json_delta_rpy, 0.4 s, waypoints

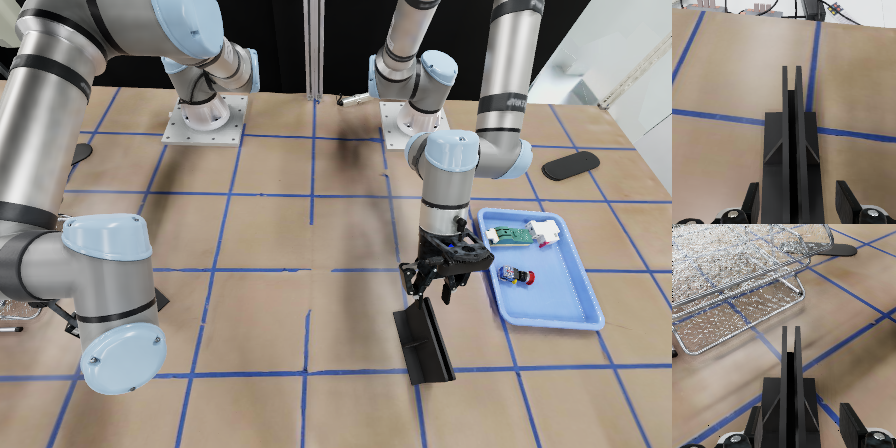R 643 -381 157, -47 -62 -63, -81 59 2, 55. L 675 249 155, 56 9 -82, 15 -99 0, 56. Camera 818 20 709, -50 6 -87, 2 100 6

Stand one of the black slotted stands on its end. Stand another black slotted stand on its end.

{"right": {"position": {"x": 6.2, "y": -0.6, "z": -68.2}, "rotation": {"roll": -1.0, "pitch": -0.6, "yaw": -1.7}}, "left": {"position": {"x": 7.8, "y": 0.6, "z": -65.5}, "grip": 0.63}}
